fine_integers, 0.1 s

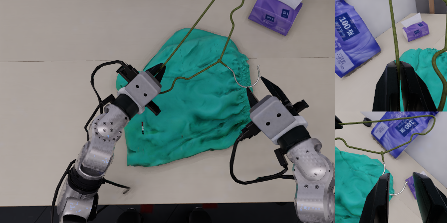R 387 -115 299, 83 48 -28, 55 -66 51, 27. L 431 71 228, 86 -47 -19, -51 -80 -32, 4. Camera 142 15 856, 30 4 -95, 14 -99 0
38675,-11459,29884,21453,12863,18714,2685,43091,7138,22759,21399,-9515,19332,443

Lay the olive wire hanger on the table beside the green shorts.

37869,-11651,30984,21511,12895,18704,2770,43102,11050,21865,22711,-8154,19166,0
